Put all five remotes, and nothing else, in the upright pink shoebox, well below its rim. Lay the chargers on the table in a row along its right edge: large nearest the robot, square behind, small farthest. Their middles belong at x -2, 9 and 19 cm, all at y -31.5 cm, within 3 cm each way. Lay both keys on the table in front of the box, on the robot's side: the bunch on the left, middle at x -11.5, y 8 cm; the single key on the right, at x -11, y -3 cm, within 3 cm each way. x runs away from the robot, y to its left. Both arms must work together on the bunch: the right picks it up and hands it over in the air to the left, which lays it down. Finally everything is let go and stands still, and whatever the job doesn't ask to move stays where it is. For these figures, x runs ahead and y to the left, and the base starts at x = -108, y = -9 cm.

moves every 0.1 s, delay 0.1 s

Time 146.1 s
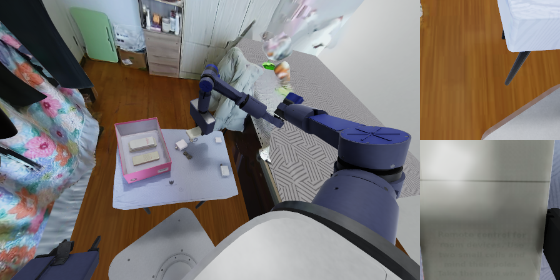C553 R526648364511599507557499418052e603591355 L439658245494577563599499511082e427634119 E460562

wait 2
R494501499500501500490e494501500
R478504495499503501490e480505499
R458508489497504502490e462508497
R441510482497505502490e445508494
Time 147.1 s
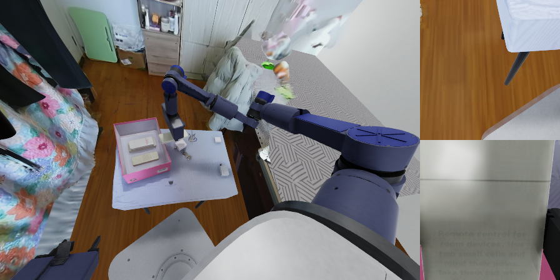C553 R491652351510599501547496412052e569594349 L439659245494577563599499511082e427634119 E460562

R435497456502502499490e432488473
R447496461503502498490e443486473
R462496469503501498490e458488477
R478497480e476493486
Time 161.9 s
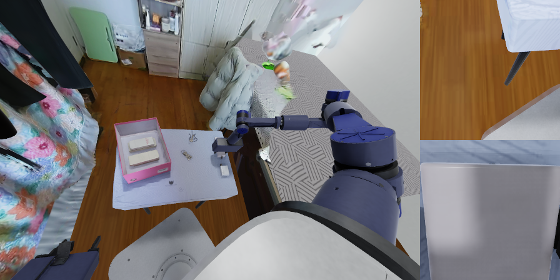C553 R565682355498599514599500515063e645571347 L439658245494577563599499511082e427634119 E460562

R500491499
R500489500
R500489501
R500489501500502500500
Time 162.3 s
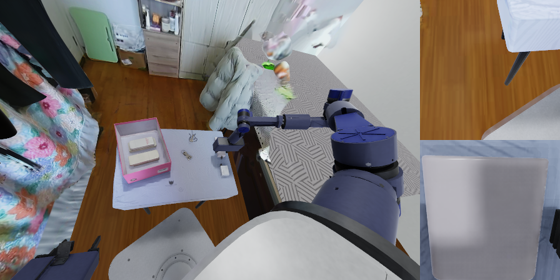C553 R566679355498599513599500515063e645569347 L439658245494577563599499511082e427634119 E460562

R500489500500503500500
R500490500499508500500
R500490500499513500500
R500494501499508500500
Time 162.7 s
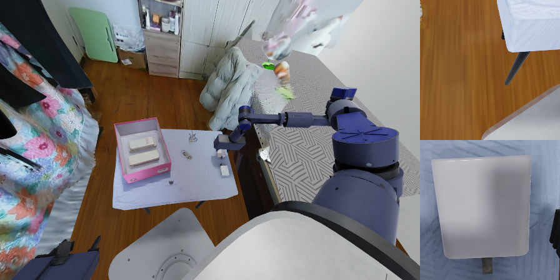C553 R566675355500599513600500505063e646568347 L439658245494577563599499511082e427634119 E460562

hold
hold
hold
hold
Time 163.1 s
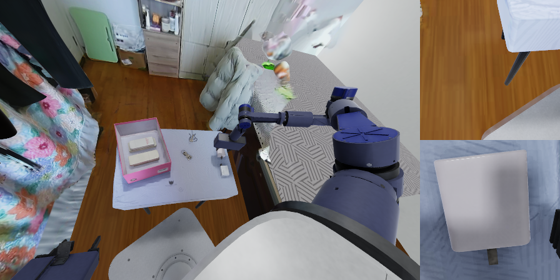C553 R565674355500599512600500501063e645568347 L439658245494577563599499511082e427634119 E460562

R494501505501501500500e495505502
R479503519502503500500e482516507
R458504533502506500500e465528513
R441502540501508501500e450535516
R430499537500509502500e439536515
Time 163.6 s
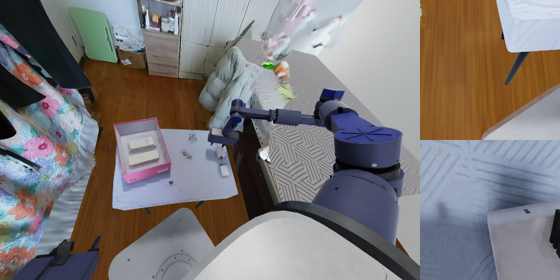C553 R554675365502599514600499494063e635575350 L439659245494577563599499511082e427634119 E460562

R428496529499510501500e433533512
R432493519497509501500e435527508
R445493508496507500500e446518504
R466495502497504500500e465510502
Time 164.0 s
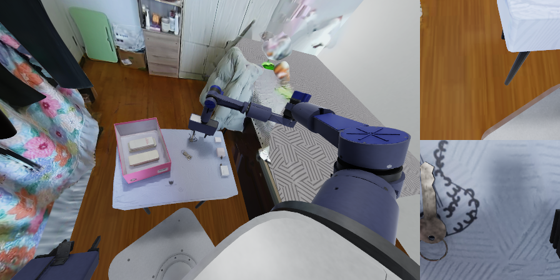C553 R527673376503599511598500481063e612587355 L439659245494577563599499511082e427634119 E460562

R485497500e487504500
R497499500
hold
hold
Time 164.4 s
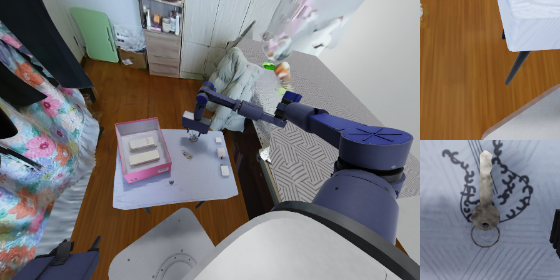C553 R521672376503600509598500479063e604590355 L439659245494577563599499511082e427634119 E460562

hold
R500505501498501501467
R501511502496501501467
R501512503495501501480
R502512503495502501494
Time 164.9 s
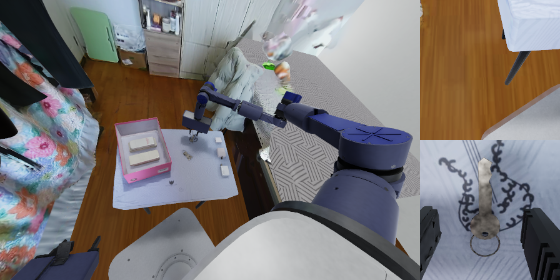C553 R521674377502600506597500478035e604590355 L439659245494577563599499511082e427634119 E460562

R502512502496502501500
R501512501496501501500
R500513501
R500513500
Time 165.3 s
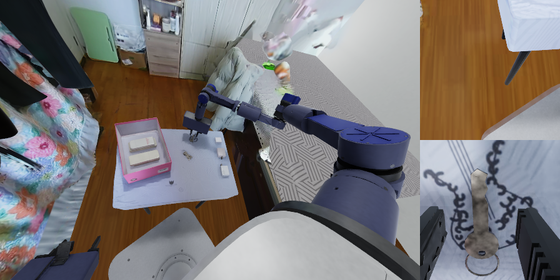C553 R522679379501600501597499476031e604592354 L439659245494577563599499511082e427634119 E460562

R500512499
R501511500
R501509500
R500506499
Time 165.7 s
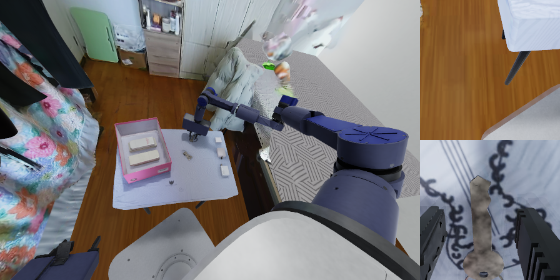C553 R522684378500600500597500475030e603594353 L439659245494577563599499511082e427634119 E460562

R500503499
R500502500
R500501500500500500469
R500501500500500500469
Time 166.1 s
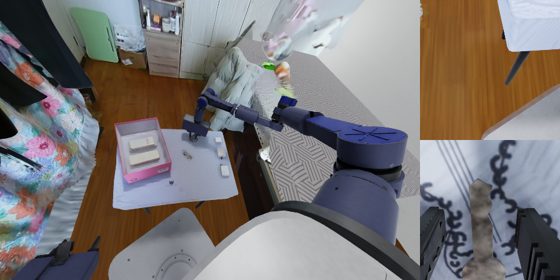C553 R521685378500600500597500475024e603594353 L439659245494577563599499511082e427634119 E460562

R501501500500500500482
R500500500500500500491
R500500500500500500491
R501500500500500500491
R500497500
R500494500
R501490500
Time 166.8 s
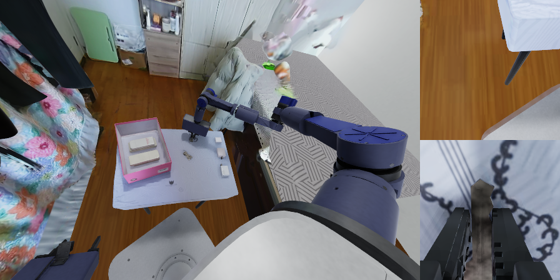C553 R521685378500600500597500476009e603594353 L439659245494577563599499511082e427634119 E460562

R501488500
R501487501
R500487500500499500491
R500487500500497500491
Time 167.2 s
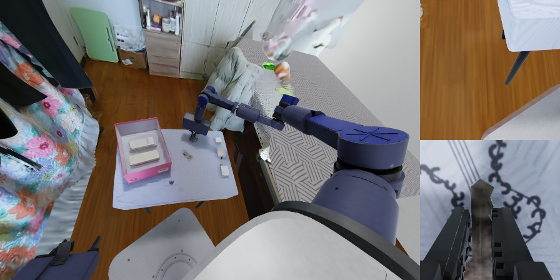C553 R521681378500600500597499476009e603593353 L439659245494577563599499511082e427634119 E460562

R500487501500495500491
R500487501500494500491
R500487500500495500491
R501487500500495500491
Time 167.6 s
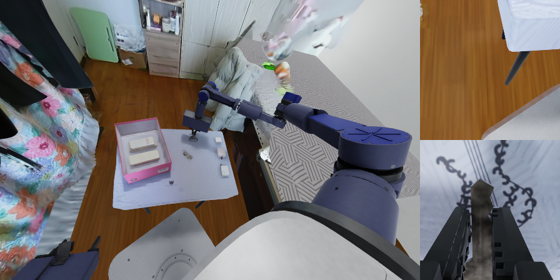C553 R521675378500600500599500483009e604590355 L439659245494577563599499511082e427634119 E460562

R501487501500494500491
R500493501500497500491
hold
hold
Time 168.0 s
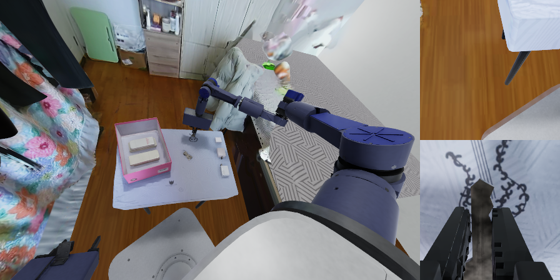C553 R521671378500600500599500489009e604589356 L439659245494577563599499511082e427634119 E460562

hold
R496501487500496499491e497503499
R484504453499484498491e487510496
R473504413497470497491e476519492
R471500382497460497491e466526487
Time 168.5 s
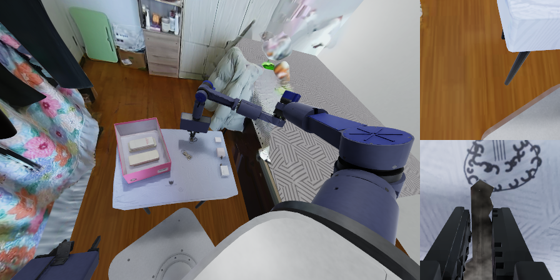C553 R517671365503600499600497505009e601591354 L439659245494577563599499511082e427634119 E460562

R476493369498455499491e461529482
R486484370499455501491e461529479
R496478387500460503491e464525478
R502479414500468504491e472519481
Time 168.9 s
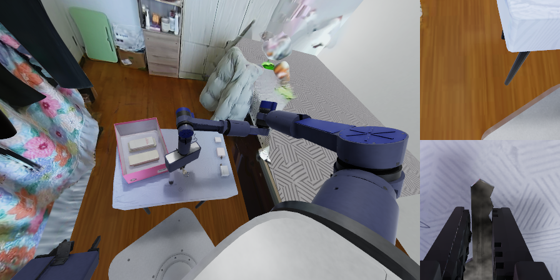C553 R509667313504600499577497564009e586602348 L439659245494577563599499511082e427634119 E460562

R503485449500481504491e483511488
R501494480500493502491e494504495
R500499496
hold
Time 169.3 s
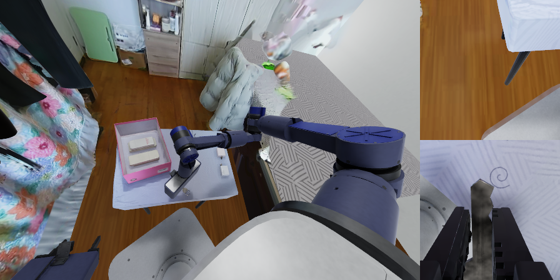C553 R510662294500600500559500580009e580606343 L439659245494577563599499511082e427634119 E460562

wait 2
R499505500
R499511500
R497513500
R496512501
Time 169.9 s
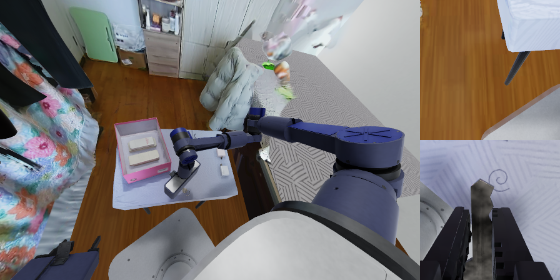C553 R510665294501600500559500580009e580607342 L439659245494577563599499511082e427634119 E460562

R495511501
R494511501
R493511500
R493511500
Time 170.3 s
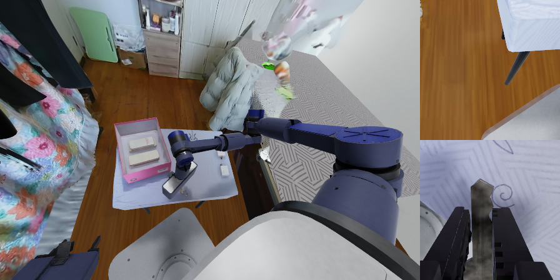C553 R507670295501600500560500580009e580608341 L439659245494577563599499511082e427634119 E460562

R493511501
R493511501
R493511500
R494511500
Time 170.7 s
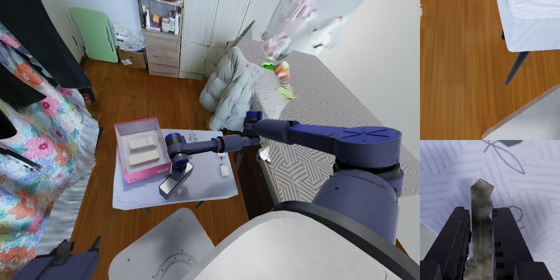C553 R504674295501600500560500580009e578610340 L439659245494577563599499511082e427634119 E460562

R494511500
R494511501
R495511501
R497512500
